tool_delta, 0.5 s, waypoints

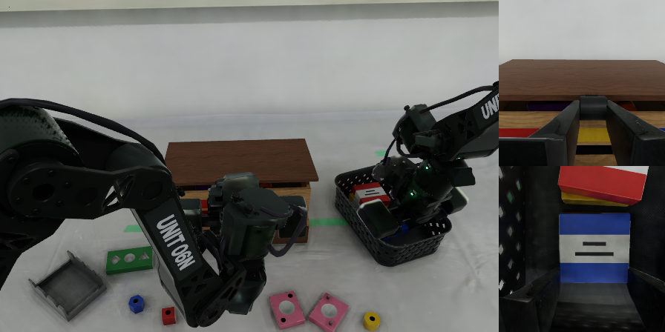R 264 540 494, -9 97 21, 92 0 39, 55. L -16 433 477, -4 15 99, 100 -1 4, 20. Camera 561, 0 62 78, 100 0 0

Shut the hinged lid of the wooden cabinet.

R499499500500500500489 L485500503500500500497
